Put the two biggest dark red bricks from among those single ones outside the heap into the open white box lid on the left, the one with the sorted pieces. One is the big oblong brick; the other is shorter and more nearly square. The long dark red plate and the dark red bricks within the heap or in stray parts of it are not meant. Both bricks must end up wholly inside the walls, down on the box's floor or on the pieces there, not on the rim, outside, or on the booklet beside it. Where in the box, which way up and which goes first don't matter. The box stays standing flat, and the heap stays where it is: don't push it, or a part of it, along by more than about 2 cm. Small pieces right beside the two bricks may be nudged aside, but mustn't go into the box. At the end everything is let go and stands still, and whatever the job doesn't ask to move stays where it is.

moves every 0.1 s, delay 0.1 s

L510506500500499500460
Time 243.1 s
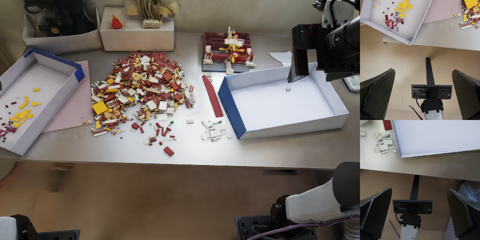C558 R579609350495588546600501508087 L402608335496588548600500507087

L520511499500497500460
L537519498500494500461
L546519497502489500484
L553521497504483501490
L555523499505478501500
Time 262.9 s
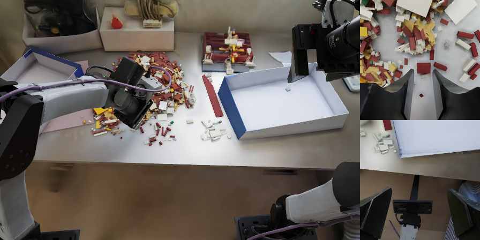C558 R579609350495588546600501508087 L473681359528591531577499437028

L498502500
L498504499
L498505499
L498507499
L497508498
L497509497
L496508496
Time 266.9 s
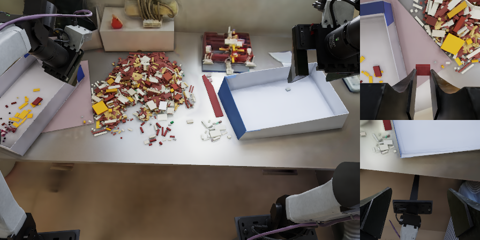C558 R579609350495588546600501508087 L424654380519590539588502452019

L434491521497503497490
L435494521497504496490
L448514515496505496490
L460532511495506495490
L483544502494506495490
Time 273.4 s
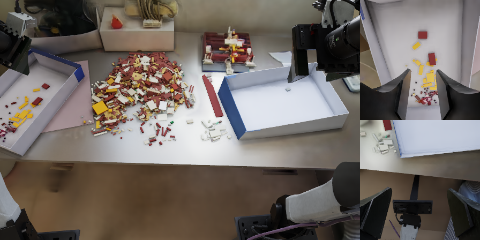C558 R579609350495588546600501508087 L387655389522590537587499451038

hold
L500498501
L500496501
L500496501
L500497501
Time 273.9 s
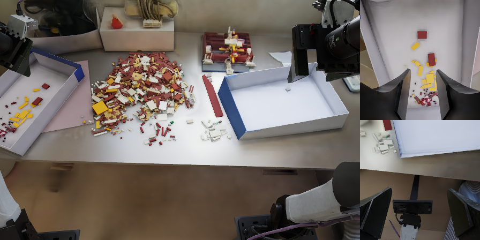C558 R579609350495588546600501508087 L387656388523591536587498451038

done
